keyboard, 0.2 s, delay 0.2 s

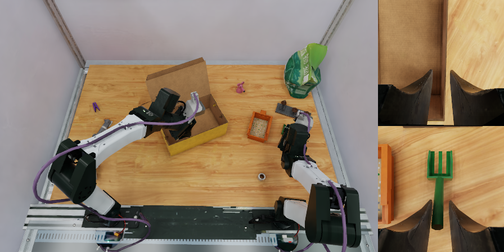R 387 907 457, 32 55 77, 92 1 -40, 25. L -14 824 450, 66 71 26, 41 -5 -91, 23. Camera 956, -1 87 50, 100 1 0

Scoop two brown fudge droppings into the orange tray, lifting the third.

-
